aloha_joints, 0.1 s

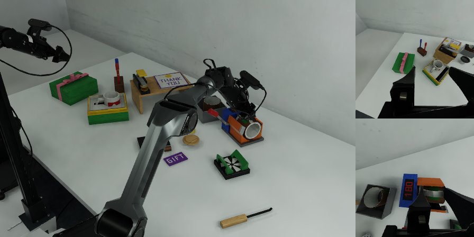R joints 13 138 -128 -21 50 41, 609 -203 109, 61 -11 -78, -28 -96 -8, 49. L joints 14 43 -43 0 38 -1, 250 360 261, 79 21 -57, 24 -97 -1, 82. Camera -274 -748 738, 60 59 -54, 70 -71 -1
[0.249, 0.757, -0.743, 0.002, 0.655, -0.010, 0.82, 0.225, 2.411, -2.233, -0.361, 0.866, 0.722, 0.49]

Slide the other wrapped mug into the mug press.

[0.249, 0.757, -0.743, 0.002, 0.655, -0.010, 0.82, 0.228, 2.420, -2.249, -0.354, 0.867, 0.717, 0.42]
